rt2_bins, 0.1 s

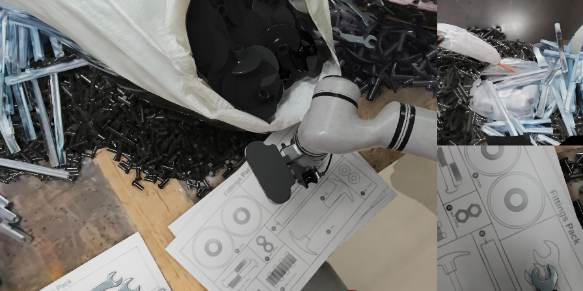R 267 -207 29, -1 0 -100, 99 -13 -1, 14. L 529 317 183, 80 -23 -56, -28 -96 0, 62. Camera 176 28 931, 23 -16 -96, -57 -82 0

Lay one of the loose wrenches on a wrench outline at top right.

0 128 128 128 128 129 128 150 128 128 128 128 128 128 0
